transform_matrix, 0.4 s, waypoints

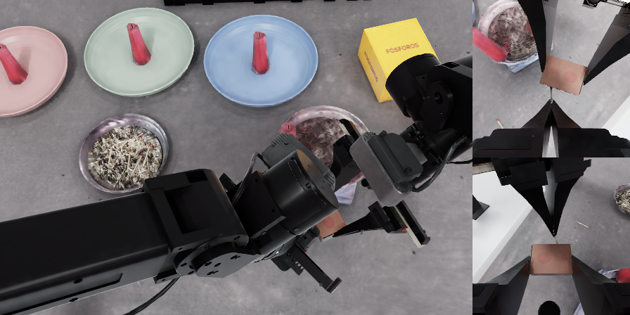R 216 -87 125, -32 70 -64, 91 41 0, 48. L 196 -39 129, 33 -35 -88, -73 -68 -1, 1. Camera -6 -4 705, 46 6 -88, 1 -100 -6
right matrix: -0.262 0.912 -0.317 0.216 0.588 0.411 0.696 -0.087 0.765 -0.004 -0.644 0.125; gripper: 0.048
left matrix: 0.591 -0.735 0.334 0.196 -0.647 -0.678 -0.348 -0.039 0.482 -0.010 -0.876 0.129; gripper: 0.001

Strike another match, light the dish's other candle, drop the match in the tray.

right matrix: -0.266 0.909 -0.321 0.215 0.584 0.417 0.696 -0.087 0.766 -0.002 -0.642 0.124; gripper: 0.041
left matrix: 0.570 -0.757 0.320 0.233 -0.663 -0.654 -0.364 -0.016 0.484 -0.005 -0.875 0.135; gripper: 0.000
